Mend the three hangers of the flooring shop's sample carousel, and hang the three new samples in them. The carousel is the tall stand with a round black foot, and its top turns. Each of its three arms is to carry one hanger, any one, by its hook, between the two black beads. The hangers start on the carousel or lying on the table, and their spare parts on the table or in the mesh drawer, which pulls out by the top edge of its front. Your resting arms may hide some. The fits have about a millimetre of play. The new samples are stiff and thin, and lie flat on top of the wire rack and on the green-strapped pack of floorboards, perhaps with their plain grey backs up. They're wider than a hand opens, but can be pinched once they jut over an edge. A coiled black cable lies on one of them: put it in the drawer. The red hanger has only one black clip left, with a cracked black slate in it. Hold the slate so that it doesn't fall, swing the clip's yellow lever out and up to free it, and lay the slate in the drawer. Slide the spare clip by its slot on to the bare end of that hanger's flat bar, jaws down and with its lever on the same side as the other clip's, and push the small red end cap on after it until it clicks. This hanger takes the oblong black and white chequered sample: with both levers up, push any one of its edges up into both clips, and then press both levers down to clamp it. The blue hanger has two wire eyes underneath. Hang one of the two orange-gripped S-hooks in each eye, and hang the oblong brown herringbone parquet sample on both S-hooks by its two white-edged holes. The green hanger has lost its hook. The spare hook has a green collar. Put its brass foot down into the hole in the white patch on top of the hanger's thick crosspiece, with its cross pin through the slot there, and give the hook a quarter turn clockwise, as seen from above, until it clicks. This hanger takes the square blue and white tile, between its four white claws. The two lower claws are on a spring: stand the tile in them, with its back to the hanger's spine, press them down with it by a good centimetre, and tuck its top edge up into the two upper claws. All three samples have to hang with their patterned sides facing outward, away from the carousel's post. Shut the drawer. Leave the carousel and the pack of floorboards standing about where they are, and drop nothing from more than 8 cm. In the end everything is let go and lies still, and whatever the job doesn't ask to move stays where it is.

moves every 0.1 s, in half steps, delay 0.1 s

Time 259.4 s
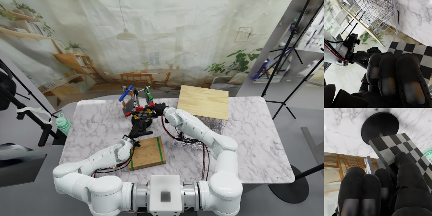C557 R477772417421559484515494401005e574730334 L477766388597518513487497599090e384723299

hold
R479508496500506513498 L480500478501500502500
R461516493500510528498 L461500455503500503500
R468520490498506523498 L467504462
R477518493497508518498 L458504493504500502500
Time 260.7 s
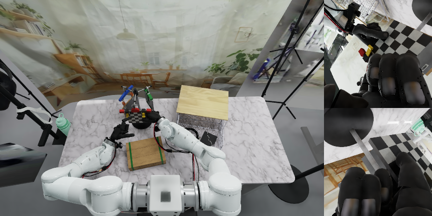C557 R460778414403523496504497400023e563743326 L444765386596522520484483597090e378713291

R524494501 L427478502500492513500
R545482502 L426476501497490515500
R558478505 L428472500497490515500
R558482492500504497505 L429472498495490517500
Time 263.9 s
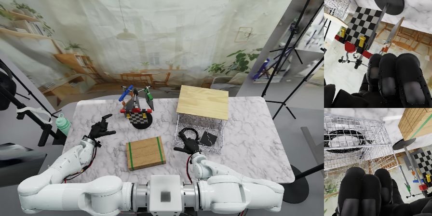C557 R525784365418547532468508406088e615730281 L417757385585543530474484595090e373696279

R543542458496504495500
R548548451495506494500
R529534466496504495500
R529538469495502497500
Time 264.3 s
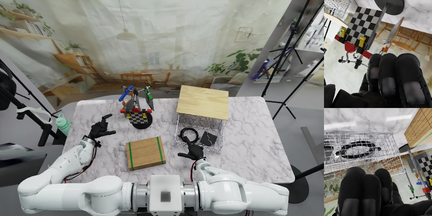C557 R532790358420550533465507406089e617727277 L417757385585543530474484595090e373696279

R539544466493504495500
R548556458491506492500
R531536472493504495500
R531538475493506495500
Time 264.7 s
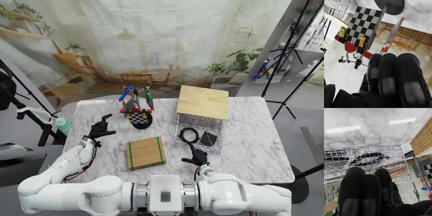C557 R539798352422553534463505407089e618725275 L417757385585543530474484595090e373696279

R538548474491508495500
R546560468487510493500
R529538479491506495500
R522520518495502497500
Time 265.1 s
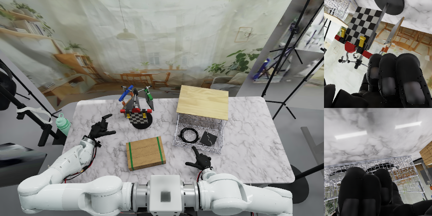C557 R546806348426558535458500409089e618725274 L417757385585543530474484595090e373696279

R524512552
R519504546
R516502549
R515502563
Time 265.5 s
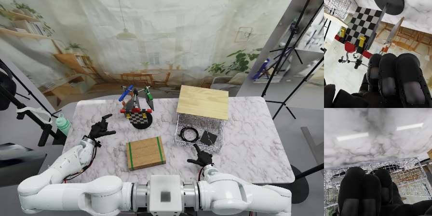C557 R548808355426558533458499409089e618726276 L417757385585543530474484595090e373696279

R516498554
R516496554
R516500564
R517496556
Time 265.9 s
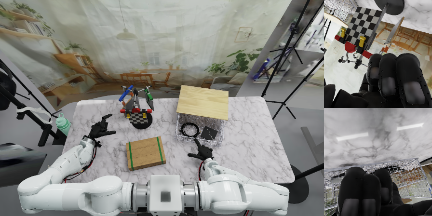C557 R551808367426558533458499409089e617728279 L417757385585543530474484595090e373696279

R517496556
R516500564e486520514
R516498554e488518510
R516496551
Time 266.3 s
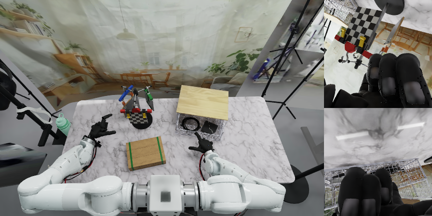C557 R553808378426558534458499409089e615731282 L417757385585543530474484595090e373696279

R514498553
R516496554
R512498534
R510498528
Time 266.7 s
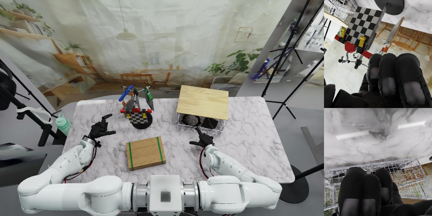C557 R555807386426558534458499409089e613733285 L417757385585543530474484595090e373696279

R510500528
R510498528
R508498519
R507498515
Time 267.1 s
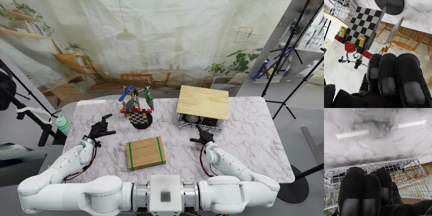C557 R556807390426558534458499409089e612734287 L417757385585543530474484595090e373696279

R508500516
R508500519
R507498518
R507498518
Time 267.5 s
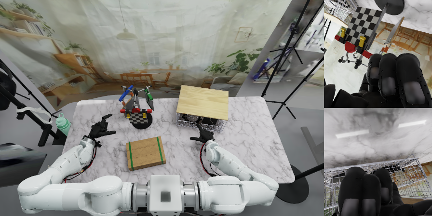C557 R556807393426558534458499409089e611735289 L417757385585543530474484595090e373696279

R507500512
R505500506
R505500503
R504500502
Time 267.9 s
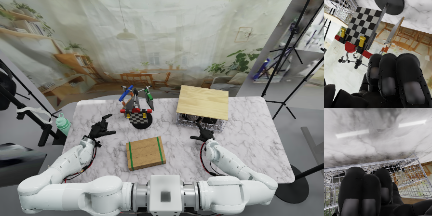C557 R557807395426558534458500409089e611734289 L417757385585543530474484595090e373696279

R504500502
R504500502
R504500502
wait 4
R495484478
R492466455
R485460440
R481462438
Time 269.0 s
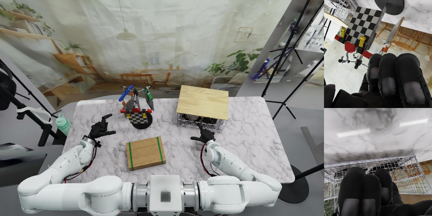C557 R557802388427559535457501410089e614730286 L417757385585543530474484595090e373696279

R481462438
R482462437
R487480459
R490496482
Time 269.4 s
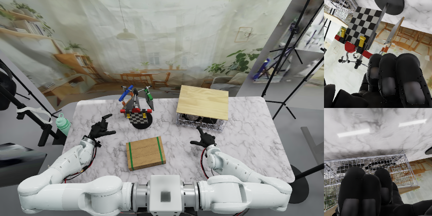C557 R554795378427558535457500410089e619724282 L417757385585543530474484595090e373696279

R496502495
R497500497
R497500497
R499502496
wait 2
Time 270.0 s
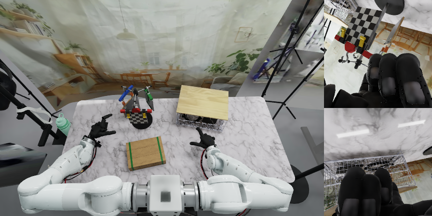C557 R554795378427559534458500409089e619723281 L417757385585543530474484595090e373696279

hold
hold
hold
hold
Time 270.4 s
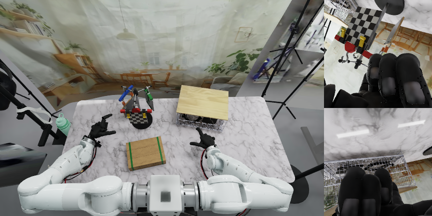C557 R554795378426558534458500409089e619723281 L417757385585543530474484595090e373696279

hold
hold
hold
hold
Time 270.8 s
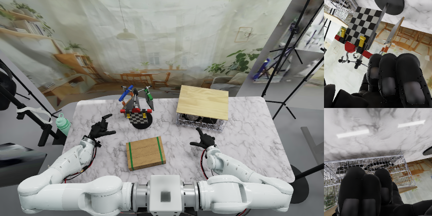C557 R554795378426558534458500409089e619723281 L417757385585543530474484595090e373696279

hold
hold
hold
hold
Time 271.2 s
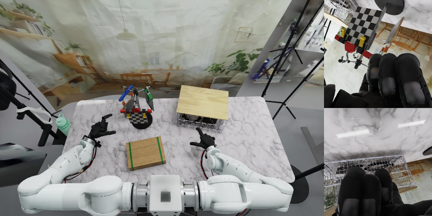C557 R554795378426558534458500409089e619723281 L417757385585543530474484595090e373696279

done
